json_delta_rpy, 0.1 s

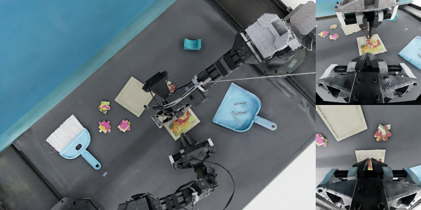R 71 -45 28, 1 0 -100, -9 -100 0, 7. L -11 -14 16, 84 -28 -47, -32 -95 0, 0. Camera -37 123 1396, 12 -10 -99, -67 -74 0

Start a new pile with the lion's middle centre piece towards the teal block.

{"right": {"position": {"x": -0.3, "y": 0.2, "z": 0.0}, "grip": 0.00}, "left": {"position": {"x": -0.3, "y": -0.5, "z": 0.2}}}
